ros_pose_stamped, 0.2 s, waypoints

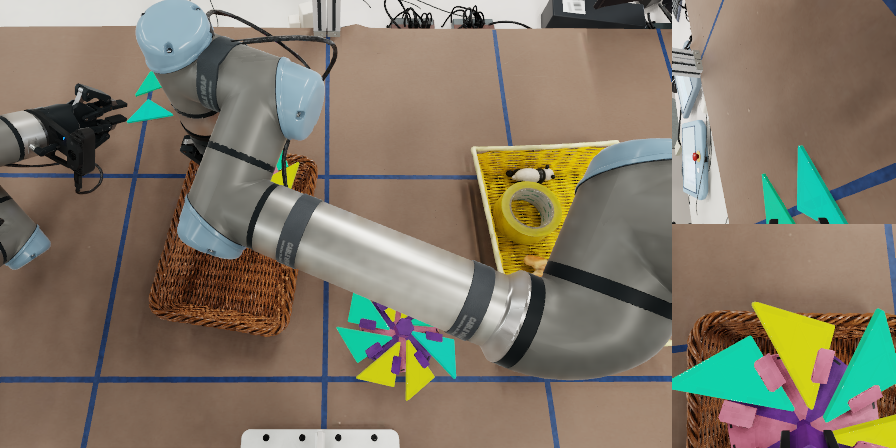R 527 141 157, -1 0 -100, -15 -99 0, 27. L 713 408 72, 67 -43 -60, -51 32 -80, 30. Camera 189 -19 812, 35 -1 -94, -1 -100 1
right_pose: {position: {x: 0.5269, y: 0.1409, z: 0.1574}, orientation: {x: 0.997, y: -0.076, z: -0.004, w: 0.002}}
right_gripper: {position: 0.0270}
left_pose: {position: {x: 0.7132, y: 0.4080, z: 0.0716}, orientation: {x: -0.431, y: 0.785, z: -0.391, w: 0.212}}
left_gripper: {position: 0.0295}

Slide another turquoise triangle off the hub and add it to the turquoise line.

right_pose: {position: {x: 0.5277, y: 0.1409, z: 0.1593}, orientation: {x: 1.000, y: -0.030, z: -0.001, w: 0.002}}
right_gripper: {position: 0.0000}
left_pose: {position: {x: 0.6426, y: 0.3581, z: 0.1217}, orientation: {x: -0.341, y: 0.814, z: -0.434, w: 0.178}}
left_gripper: {position: 0.0300}
